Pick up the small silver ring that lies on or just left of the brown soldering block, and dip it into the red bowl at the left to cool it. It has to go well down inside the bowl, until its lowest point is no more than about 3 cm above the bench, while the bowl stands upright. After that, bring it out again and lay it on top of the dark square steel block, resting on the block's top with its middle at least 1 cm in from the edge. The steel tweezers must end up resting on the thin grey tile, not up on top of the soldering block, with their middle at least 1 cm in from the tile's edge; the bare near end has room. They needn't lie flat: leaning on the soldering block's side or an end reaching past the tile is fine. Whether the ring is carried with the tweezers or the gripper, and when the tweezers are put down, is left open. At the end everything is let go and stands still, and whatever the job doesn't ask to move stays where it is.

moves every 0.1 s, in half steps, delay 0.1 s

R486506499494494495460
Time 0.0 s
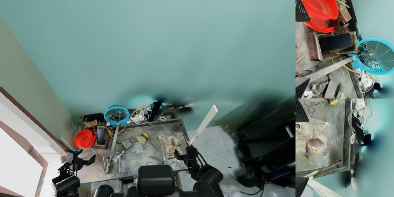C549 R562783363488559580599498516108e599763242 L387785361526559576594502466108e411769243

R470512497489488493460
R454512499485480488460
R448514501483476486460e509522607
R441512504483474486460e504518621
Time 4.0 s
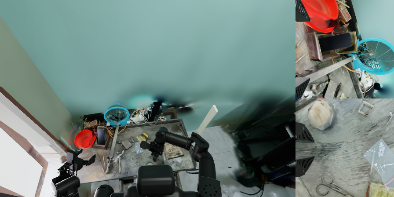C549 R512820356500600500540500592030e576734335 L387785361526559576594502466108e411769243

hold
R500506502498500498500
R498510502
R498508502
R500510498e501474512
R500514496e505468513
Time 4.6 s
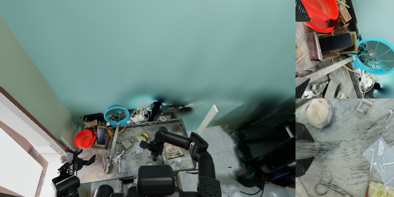C549 R511822356500600499540501592030e575733335 L387785361526559576594502466108e411769243

R508508503
R506506503
R502508500
R500510500e499472510
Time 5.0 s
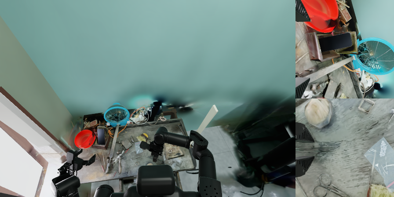C549 R512823357500600500539500592030e575729337 L387785361526559576594502466108e411769243

R500512496e499468512
R506508505
R502510500
R500510500
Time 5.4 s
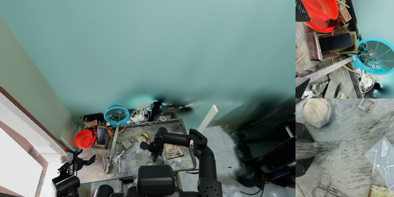C549 R512825357500600500539500592030e575726338 L387785361526559576594502466108e411769243

R500500500
R500500500
hold
hold
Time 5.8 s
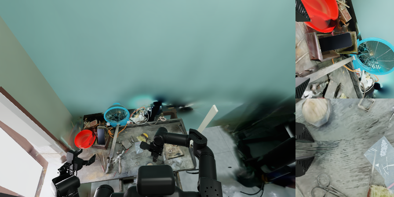C549 R512825357500600500540500592030e575726338 L387785361526559576594502466108e411769243

hold
R500500498500500500470
R500500498500500500470
R500502496500500500478
